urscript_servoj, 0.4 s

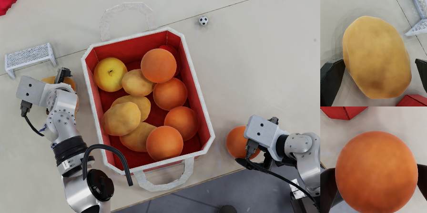R joints -3 -53 -8 -25 13 45 60, 232 -195 32, 36 53 -77, 82 -58 -1, 81. L joints -73 13 41 53 -36 33 48, 447 199 35, 56 20 -81, 77 -50 40, 81. Camera 74 33 927, 30 -6 -95, -21 -98 0
servoj([-0.0489, -0.9213, -0.1335, -0.4389, 0.2233, 0.7832, 1.0553]) # right
rq_move(2) # right
servoj([-1.2688, 0.2223, 0.7079, 0.9261, -0.6200, 0.5704, 0.8427]) # left
rq_move(4) # left

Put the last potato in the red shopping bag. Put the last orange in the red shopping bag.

servoj([-0.0854, -0.8917, -0.0660, -0.4169, 0.2031, 0.7755, 1.0257]) # right
rq_move(127) # right
servoj([-1.3045, 0.2606, 0.7004, 1.0842, -0.5907, 0.4804, 0.7831]) # left
rq_move(132) # left
